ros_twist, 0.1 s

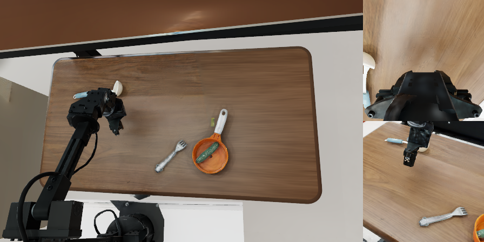R 285 53 50, -10 18 -98, -94 -34 4, 34. Camera 147 -254 711, 19 19 -96, 2 -98 -19

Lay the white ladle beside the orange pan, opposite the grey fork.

twist: {linear: {x: 0.080, y: 0.112, z: -0.003}, angular: {x: -0.17, y: -0.08, z: -0.39}}
gripper: {position: 0.035}
